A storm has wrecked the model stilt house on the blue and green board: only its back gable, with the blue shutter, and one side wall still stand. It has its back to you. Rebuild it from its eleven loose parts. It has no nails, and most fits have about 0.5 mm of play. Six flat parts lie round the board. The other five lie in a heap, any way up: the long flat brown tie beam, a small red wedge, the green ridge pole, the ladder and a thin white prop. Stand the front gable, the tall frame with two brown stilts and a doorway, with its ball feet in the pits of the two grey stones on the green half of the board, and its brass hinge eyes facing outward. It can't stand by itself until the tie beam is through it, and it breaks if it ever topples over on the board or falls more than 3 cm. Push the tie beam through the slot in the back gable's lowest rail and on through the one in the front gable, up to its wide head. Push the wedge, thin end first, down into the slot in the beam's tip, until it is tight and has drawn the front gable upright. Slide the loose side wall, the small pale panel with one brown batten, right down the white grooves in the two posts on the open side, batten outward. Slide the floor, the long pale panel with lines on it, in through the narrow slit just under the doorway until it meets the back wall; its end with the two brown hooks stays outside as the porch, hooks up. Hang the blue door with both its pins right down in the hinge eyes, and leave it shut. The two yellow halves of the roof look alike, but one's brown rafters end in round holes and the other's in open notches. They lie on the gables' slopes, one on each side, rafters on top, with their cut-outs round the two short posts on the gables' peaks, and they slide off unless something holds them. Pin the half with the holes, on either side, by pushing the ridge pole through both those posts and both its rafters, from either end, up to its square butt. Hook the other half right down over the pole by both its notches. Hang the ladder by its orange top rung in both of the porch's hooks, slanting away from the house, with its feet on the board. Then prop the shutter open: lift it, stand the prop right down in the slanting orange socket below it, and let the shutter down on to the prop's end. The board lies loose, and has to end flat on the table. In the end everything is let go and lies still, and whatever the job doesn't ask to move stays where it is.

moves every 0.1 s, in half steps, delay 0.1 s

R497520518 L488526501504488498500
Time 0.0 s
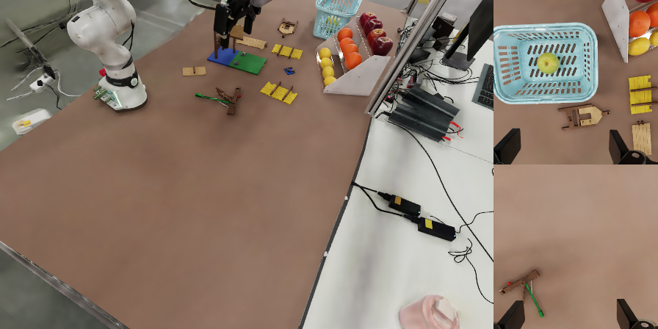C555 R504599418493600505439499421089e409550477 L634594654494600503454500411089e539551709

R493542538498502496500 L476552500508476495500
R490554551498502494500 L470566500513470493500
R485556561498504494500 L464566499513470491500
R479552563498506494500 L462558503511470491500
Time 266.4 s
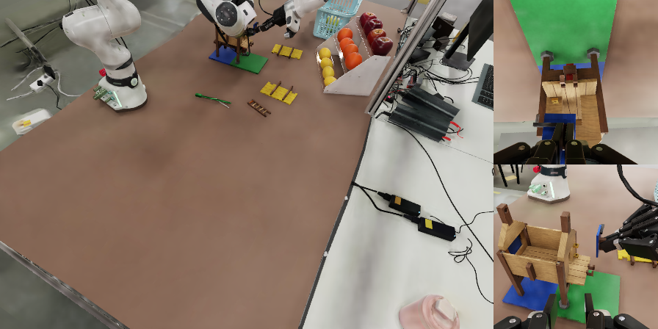C555 R508660543514560579599498484030e402548498 L526672573428561532457497410008e549589660

L468526498512494507492
L478522500508494505492
L484520501506494502492
L494518498504492500492
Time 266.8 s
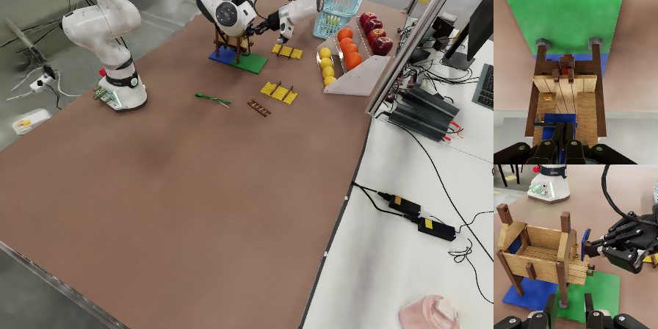C555 R508660543514560579599498484030e402548498 L520675574426558535457500410008e549592657

L494518498502492500492
L494518496502492500492
L496516498502492500492
L496514498502492500492
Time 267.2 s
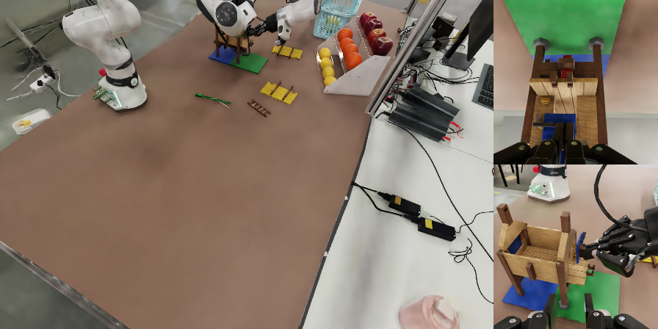C555 R508660543514560579599498484030e402548498 L518677575426557535457500410008e548592657

L496514498500492500492
L498512498500494498492
L498510498500494498492
L500508498
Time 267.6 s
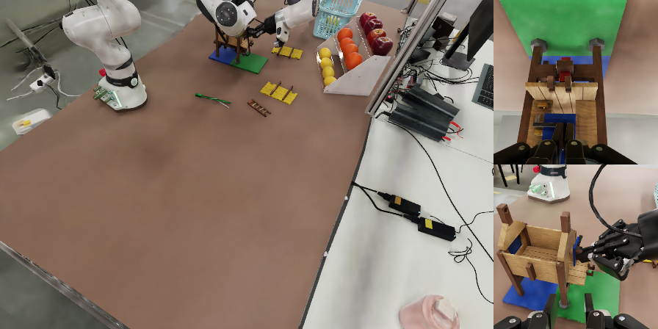C555 R508660543514560579599498484030e402548498 L517679575426557535458501409008e548592657

L502504498
L504502498
L506500496
L508500497
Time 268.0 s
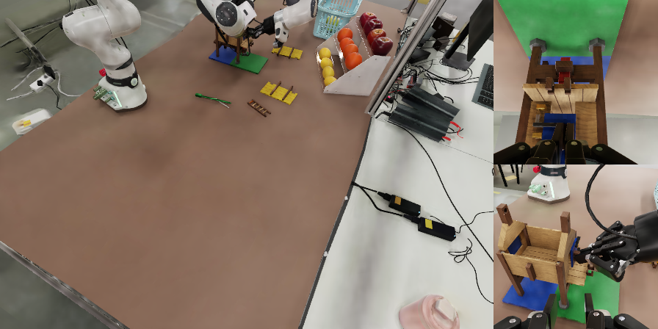C555 R508660543514560579599498484030e402548498 L516680575426557535458501409008e548592657

L508500495
L508500495
L508500497
L506498498
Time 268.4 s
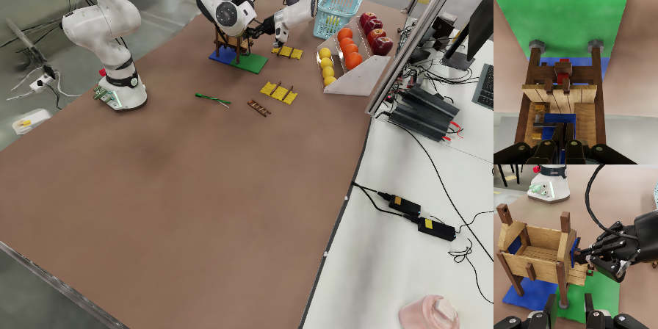C555 R508660543514560579599498484030e402548498 L516680575426558534458500409008e548591658

L504498500
hold
hold
hold
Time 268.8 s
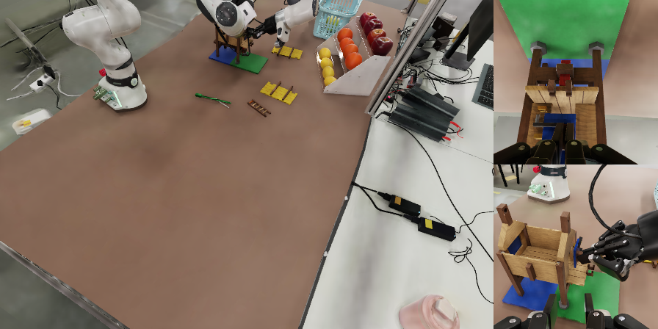C555 R508660543514560579599498484030e402548498 L517680575425558533460501408008e549591658

hold
hold
hold
hold
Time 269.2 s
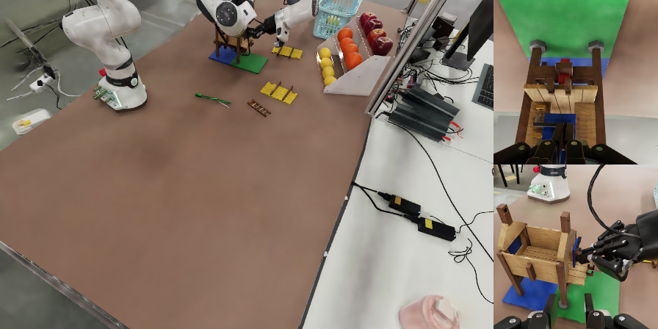C555 R508660543514560579599498484030e403548498 L517680575425558533460501408008e548591658

hold
L498502500
L496502502
L492502501
L490502503
L488502503500502500492
L488502505
L492502503
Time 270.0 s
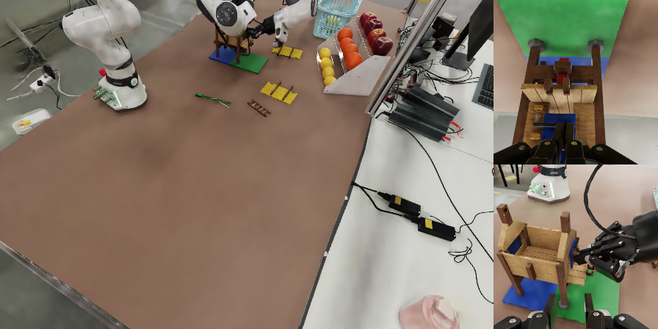C555 R508660543514560579599498484030e403548498 L515680575425557534460501409008e548591658

L496504502
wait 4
L498502502
L498504502
L498506502
L498506500
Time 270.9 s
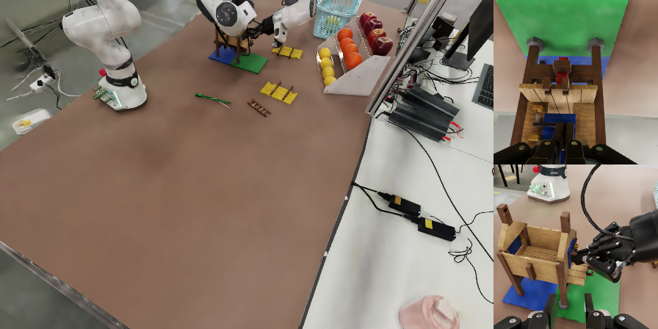C555 R508660543514560579599498484030e403548498 L515681575425557534460501409008e548590658

L498506500
L500508502
L498508502
L500510502
L500510502
L500508502
L500508502
L500508502
L500508502
L500508502
L498506500
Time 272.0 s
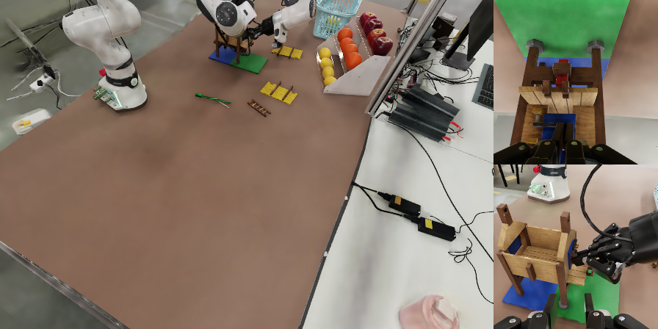C555 R508660543514560579599498484030e403548498 L515682575425558533460501408008e548590658

L498504500
L498504500
hold
hold
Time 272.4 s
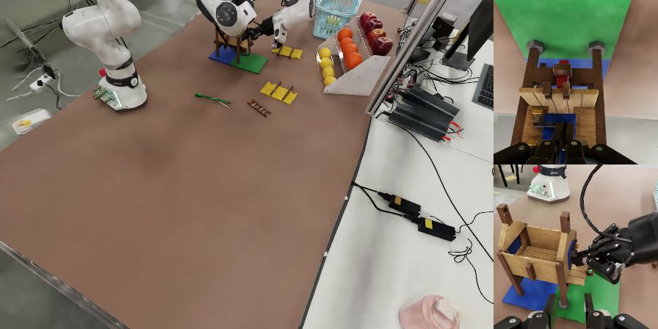C555 R508660543514560579599498484030e403548498 L515682575426558534460501408008e548591658

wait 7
L498506500
L498510500500502500492
L498512500
L498514500
L500518500
L500520500
L500520500
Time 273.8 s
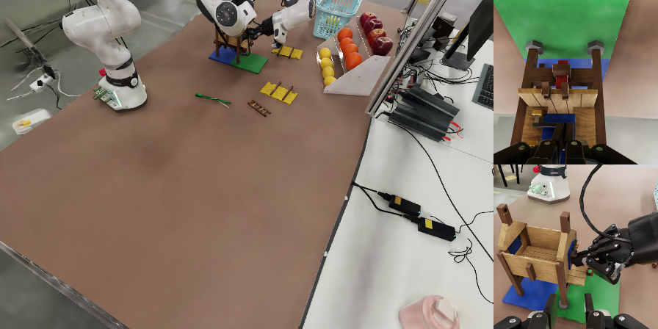C555 R508660543514560579599498484030e403548498 L515682575426558534459500409008e548591658

L500518500
L500508500
hold
hold
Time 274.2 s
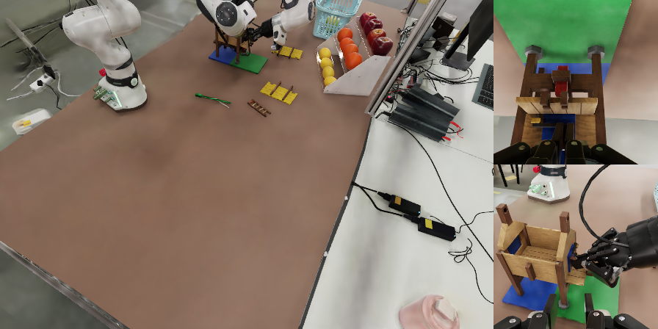C555 R508660543514560579599498484030e403548498 L514684575426558534459500409008e548592657

L500502500500500500514
L498500500500500500514
L506496496500500500514
L517486493
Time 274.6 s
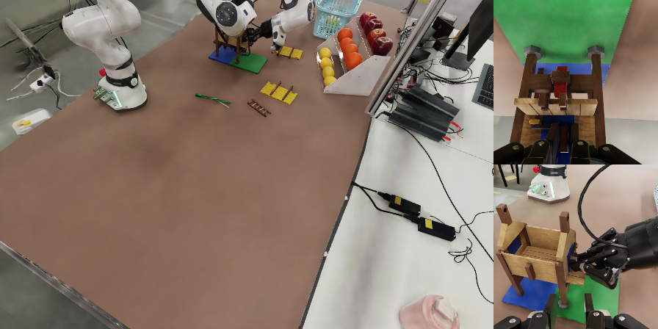C555 R508660543514560579599498484030e403548498 L514685575426558534459501409022e548592657

L531472488
L545462483
L556452480
L564448479
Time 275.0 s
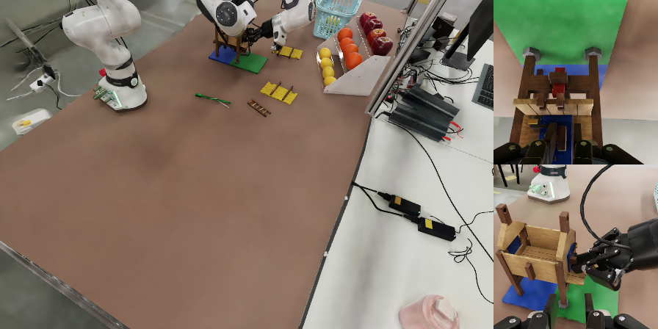C555 R508660543514560579599498484030e403548498 L515684574426558534458500409022e548593657

L553458484
L541470489
L529478494506498500500
L522482498506498500500
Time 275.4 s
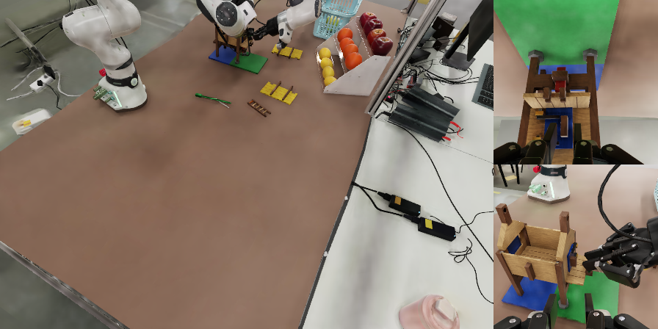C555 R508660543514560579599498484030e403548498 L520680572426559534458498409022e549595656

L518482499506496498500
L518480499506496498500
L516480499
L512486501
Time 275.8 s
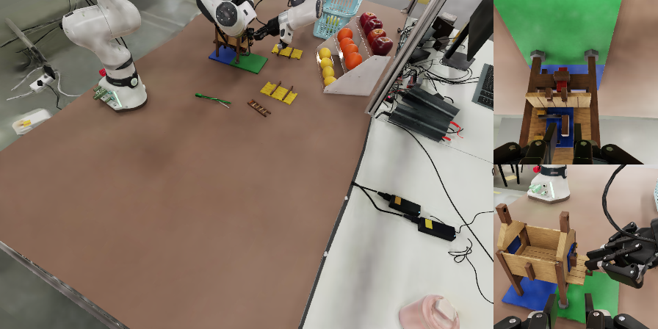C555 R508660543514560579599498484030e403548498 L521679572426558534458500409022e549596656

L508492501
hold
hold
L494502500
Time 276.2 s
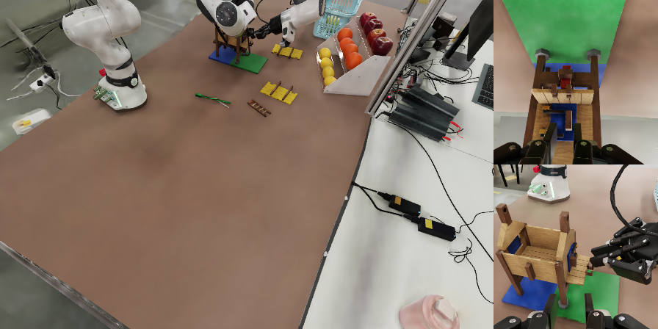C555 R508660543514560579599498484030e403548498 L523678572426558534459501409022e550596656

L496502500
hold
hold
hold
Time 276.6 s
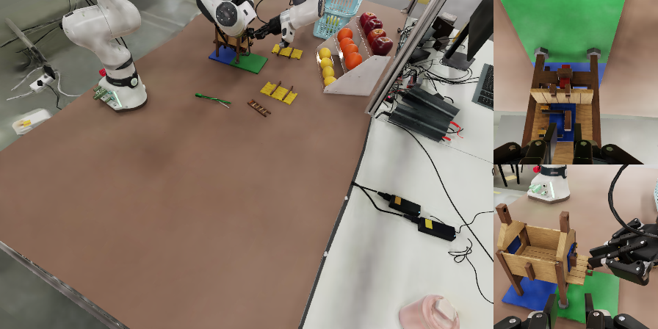C555 R508660543514560579599498484030e402548498 L523678572426557534459501409022e550597656

hold
R489510487493508512500
R478520474488518525500
R467530461481528535500
R459534453477534538500
R454538446475538540500
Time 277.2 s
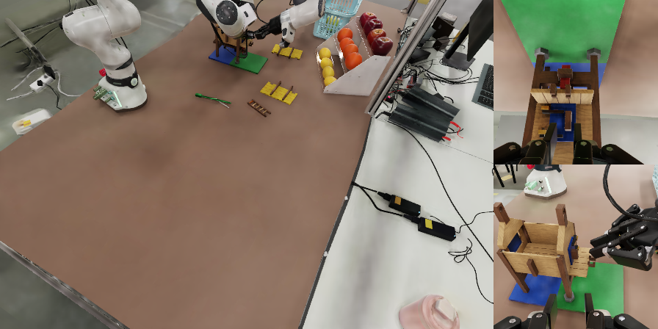C555 R506662540512564576597508477030e402548499 L523678572426557534459501409022e550597656

R450538444473540540500
R450538442471542538500
R448538442471544538500
R448538442469546536500
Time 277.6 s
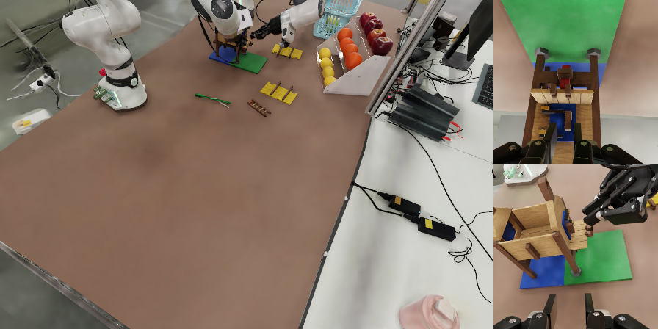C555 R501667534511573567588524460030e397549505 L523678572426557534459501409022e550597656

R448540442469546536500
R450540440469548534500
R450540440470548532500
R450540438470550530500
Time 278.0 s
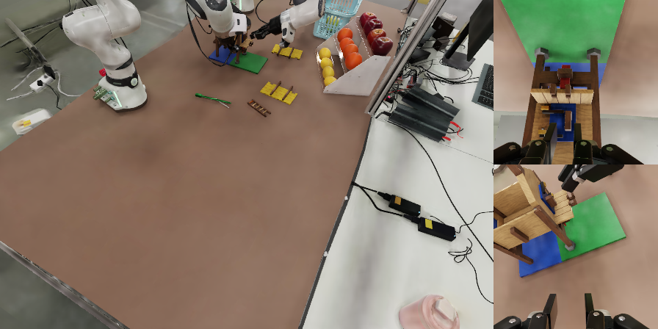C555 R495671528510582556573532440030e391550513 L523678572426557534459501409022e550597656

R451540436470550528500
R453540434468552526500e453528567
R453540434468552526500e455530567
R453540434468554524500
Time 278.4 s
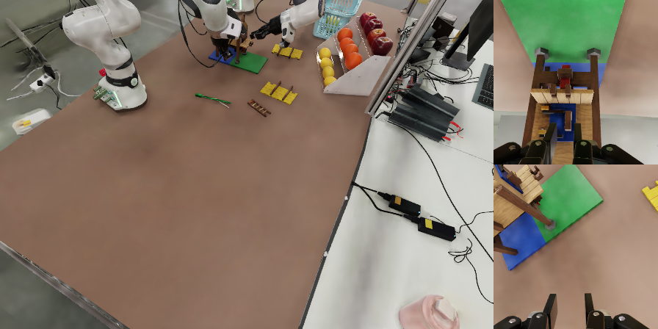C555 R490676522509589544553533422030e386553520 L523678572426557534459501409022e550597656

R452540438470554522500
R453540436468554520500
R453540434469556518500
R453540430469556518500
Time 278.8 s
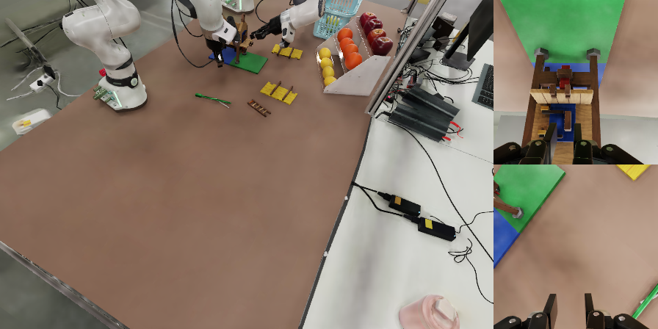C555 R484682516507595531529528409030e382556526 L523678572426558534459501409022e550597656

R455538428467556516500
R455540428467556514500
R457540429467558512500
R459540431467556510500
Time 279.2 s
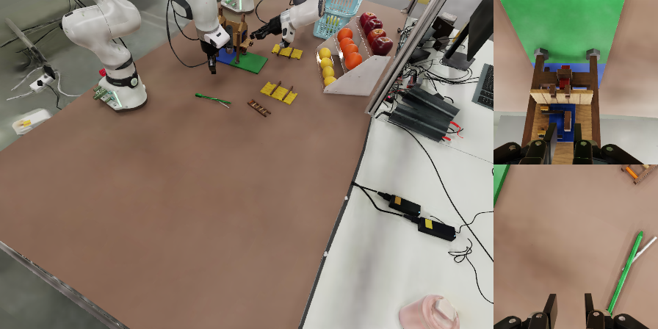C555 R479687510505598518503518402030e379560533 L523678572426558534459501409022e550597656

R463538433469552508500
R470532442474544504500
R478528448480532503500
R483526457484524501500
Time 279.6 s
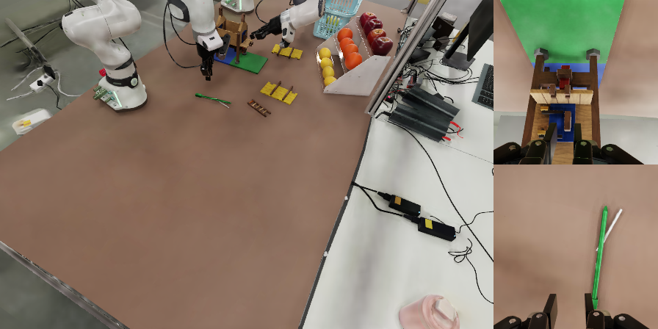C555 R474693505503600504481505402030e376565540 L523678571426558534459501409022e550597656

R487524461490518499500
R488524467492516499500
R490524469494516498500
R490524471494516498500
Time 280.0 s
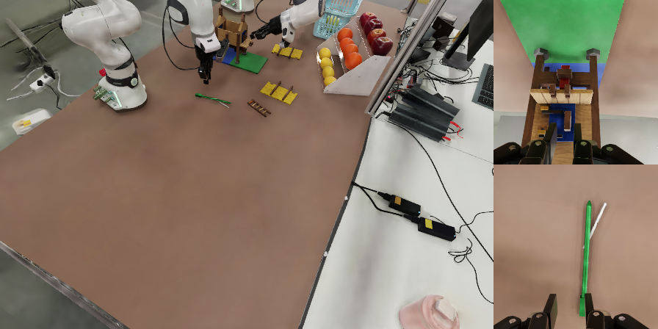C555 R472695502502600500477501403030e377567542 L523678571426558534459501409022e550597656

R490524473494514498500
R492520477496512498500
R494514479498512498500
R495510482498510498500e503514514
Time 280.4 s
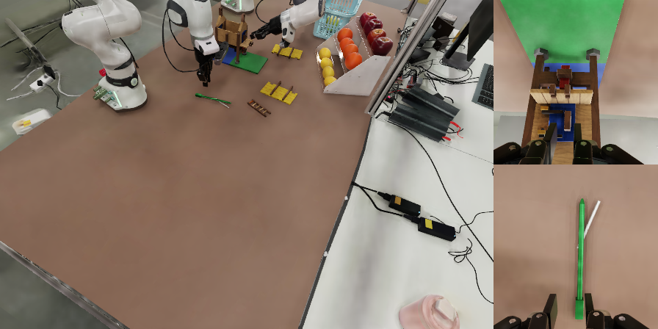C555 R472697501502600499475500403030e378567542 L523678571426558534459501409022e550597656

R495508482498510498500e503512514
R495508482498510500500
R495508482498510500500
R495506482498508500500
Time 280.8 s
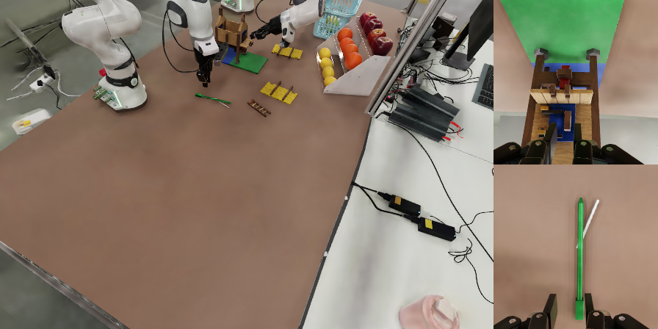C555 R472698500502600499473500404030e378568543 L523678571426558534459501409022e550597656

R497502488
R498500494
hold
hold
